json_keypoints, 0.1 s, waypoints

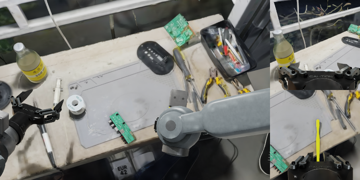R 364 -49 70, 25 -3 -97, -13 -99 0, 28. L 418 320 164, 79 -22 -58, -27 -96 1, 101. Camera 121 43 965, 38 2 -93, 6 -100 0
{"right": {"points": [333.6, -45.3, 185.9, 367.1, -25.4, 69.9, 361.0, -72.5, 69.8]}, "left": {"points": [324.0, 346.5, 233.1, 402.1, 261.7, 164.0, 434.3, 378.3, 163.4]}}

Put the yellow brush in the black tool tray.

{"right": {"points": [360.6, -43.2, 166.5, 394.8, -19.8, 50.6, 387.7, -73.4, 50.4]}}
